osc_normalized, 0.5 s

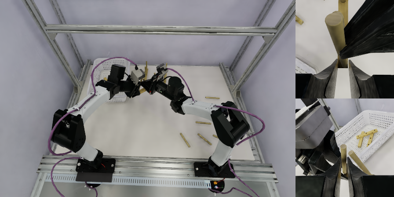R 371 76 261, 56 83 5, 78 -50 -37, 8. L 362 101 193, 46 -66 -60, -82 -57 1, 18. Camera -181 15 928, 56 3 -83, 4 -100 -1

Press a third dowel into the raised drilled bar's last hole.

[0.001, 0.009, -0.039, -0.036, 0.017, -0.054, 1.00, -0.002, -0.002, 0.001, -0.002, 0.001, -0.003, 1.00]
